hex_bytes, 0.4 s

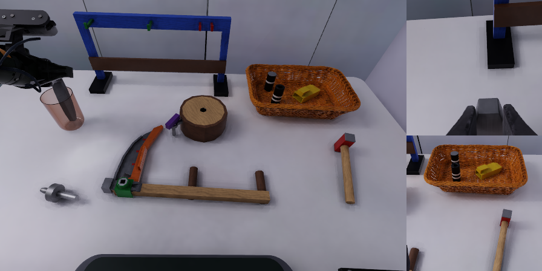R 281 165 129, 1 50 87, 100 -2 0, 100. L -332 296 425, -1 65 76, 100 0 2, 19. Camera 439, 2 76 65, 100 -3 0

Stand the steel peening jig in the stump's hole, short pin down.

8008008008008008000008007FC7FD8038047F2ABD
